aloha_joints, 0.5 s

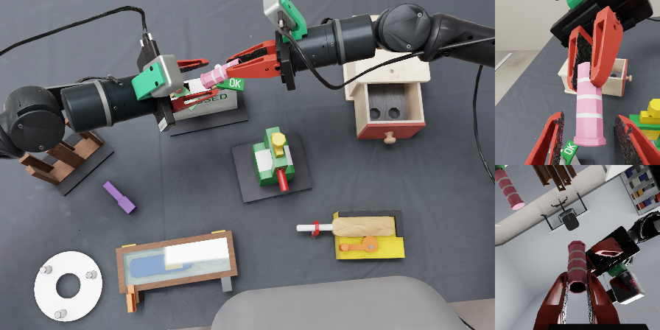R joints 38 152 -85 58 -26 -34, 485 45 340, 1 98 -21, -87 11 48, 20. L joints -39 129 -65 -25 20 41, 476 96 332, 27 -90 -33, -96 -22 -19, 38. Camera 211 64 921, 22 -3 -98, -12 -99 0
[-0.688, 2.254, -1.138, -0.440, 0.356, 0.719, 0.39, 0.665, 2.645, -1.477, 1.005, -0.450, -0.589, 0.20]

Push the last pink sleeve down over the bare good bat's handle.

[-0.685, 2.276, -1.146, -0.412, 0.349, 0.693, 0.39, 0.665, 2.645, -1.477, 1.005, -0.450, -0.589, 0.00]
